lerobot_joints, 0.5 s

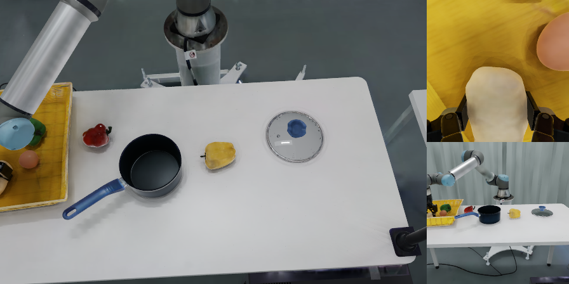R joints 84 -142 -56 -72 90 162, 789 -210 37, 0 1 -100, -22 97 1, 63. Camera 829 523 992, -39 -22 -90, -46 89 -2
{"j1.pos": 84.4, "j2.pos": -142.3, "j3.pos": -56.5, "j4.pos": -71.5, "j5.pos": 90.2, "j6.pos": 161.8, "grip.pos": 71}

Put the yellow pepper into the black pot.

{"j1.pos": 84.5, "j2.pos": -141.8, "j3.pos": -56.0, "j4.pos": -72.3, "j5.pos": 90.2, "j6.pos": 161.8, "grip.pos": 100}
